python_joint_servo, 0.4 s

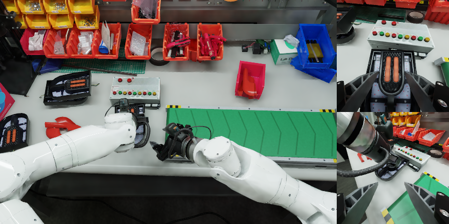R joints -36 -41 31 -122 81 44 -21, 472 40 99, 56 63 -53, 75 -67 0, 61. L joints -22 -50 31 -102 -144 8 55, 582 153 50, 64 4 -77, 7 -100 1, 59. Camera -9 -12 965, 56 2 -83, -2 -100 -4
right.servo_j([-0.623, -0.717, 0.542, -2.125, 1.420, 0.771, -0.373])
right.gripper.move(0.061)
left.servo_j([-0.378, -0.866, 0.538, -1.784, -2.513, 0.134, 0.965])
left.gripper.move(0.059)

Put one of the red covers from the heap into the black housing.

right.gripper.move(0.060)
left.servo_j([-0.374, -0.866, 0.543, -1.784, -2.509, 0.133, 0.961])
left.gripper.move(0.076)
